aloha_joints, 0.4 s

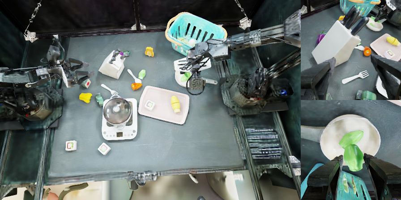R joints -17 -8 43 -12 51 -100, 121 -217 62, 17 0 -99, -2 100 0, 36. L joints 26 -44 81 6 -18 -23, 115 216 144, 36 -87 -34, -83 -47 31, 62. Camera -300 -20 808, 36 -2 -93, -7 -100 -1
[0.446, -0.774, 1.409, 0.112, -0.320, -0.409, 1.00, -0.302, -0.138, 0.759, -0.208, 0.888, -1.749, 0.57]

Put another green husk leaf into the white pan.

[0.446, -0.774, 1.409, 0.112, -0.320, -0.409, 1.00, -0.302, -0.053, 0.835, -0.235, 0.757, -1.696, 0.11]
